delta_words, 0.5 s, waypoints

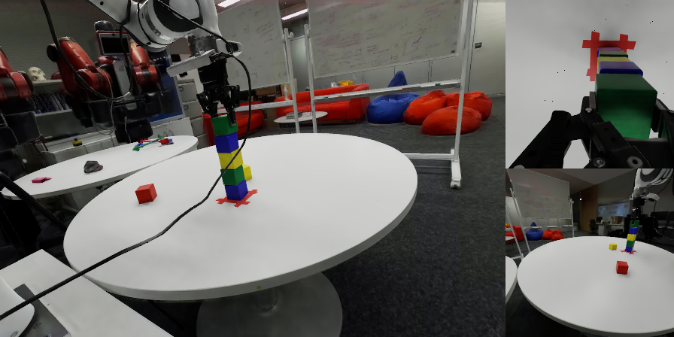R -97 91 692, 1 100 -3, -85 3 52, 51. Camera 319, -6 32 94, 98 17 0

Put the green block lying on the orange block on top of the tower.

R left 3 up 4 away 2 tipaway 1 ccw 1 tipleft 1 close 40
